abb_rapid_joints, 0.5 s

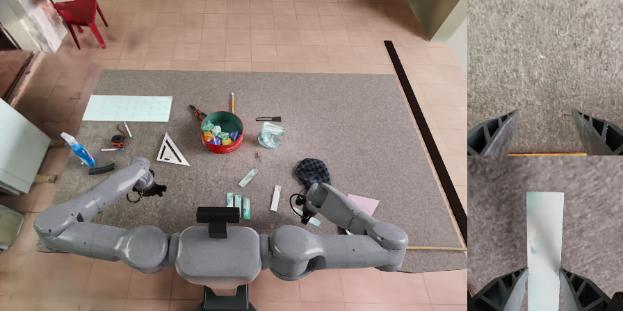R joints -25 -2 -14 -109 26 42 36, 251 -378 57, 1 0 -100, 87 -50 0, 27. L joints 0 -9 23 -114 -143 50 56, 302 321 136, 0 0 -100, 0 -100 0, 50. Camera -151 -35 1303, 50 0 -86, 1 -100 1
T_ROB_R: MoveAbsJ [-25.2,-2.3,-14.4,-109.0,26.3,41.8,36.3], vmax, fine, tool0;
T_ROB_R: g_MoveTo 26.6;
T_ROB_L: MoveAbsJ [0.2,-8.9,23.0,-114.1,-142.7,50.3,56.0], vmax, fine, tool0;
T_ROB_L: g_MoveTo 50.0;

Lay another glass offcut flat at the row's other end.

T_ROB_R: MoveAbsJ [-25.6,-6.7,-13.6,-109.6,38.5,42.3,24.8], vmax, fine, tool0;
T_ROB_R: g_MoveTo 14.7;
T_ROB_L: g_MoveTo 50.3;
